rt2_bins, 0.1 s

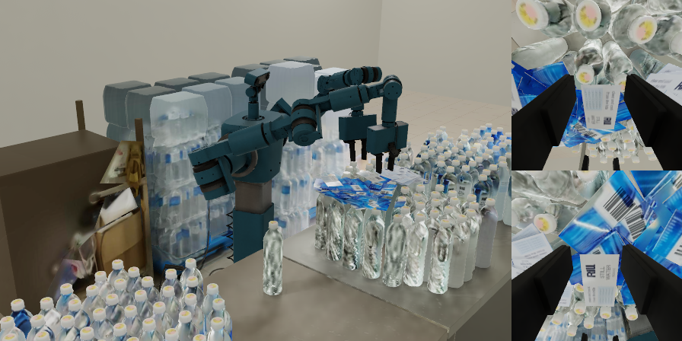R 566 -167 327, -1 6 -100, -66 -75 -4, 42. L 451 -71 321, 12 -13 -98, 66 75 -2, 41. Base. Camera 874 -2018 984, -37 86 -34, 92 39 0

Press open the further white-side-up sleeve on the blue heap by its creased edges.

0 128 129 125 127 128 129 112 128 127 126 127 129 128 112 128 128 128
